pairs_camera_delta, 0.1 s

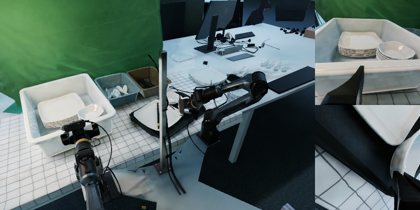R 195 35 1170, -3 33 94, -5 -94 33, 3. L -344 103 902, -40 -38 84, 91 -27 31, 100. Camera 772, 0 -81 -59

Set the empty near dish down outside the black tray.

R: position x=-9 y=-8 z=-37 rotation rx=-3.7 ry=-1.7 rz=+3.4 grip=-3 | L: position x=+0 y=+0 z=+0
